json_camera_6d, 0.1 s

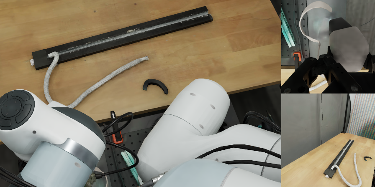R -192 180 823, 0 46 89, -97 22 -12, 50. Camera 1057, 0 -44 -90
{"arm": {"position": [-0.192, 0.180, 0.823], "rotation": [0.244, 0.860, -0.449, -0.970, 0.215, -0.116], "gripper": 0.050}}

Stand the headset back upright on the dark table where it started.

{"arm": {"position": [-0.187, 0.205, 0.850], "rotation": [0.220, 0.879, -0.424, -0.975, 0.195, -0.102], "gripper": 0.010}}
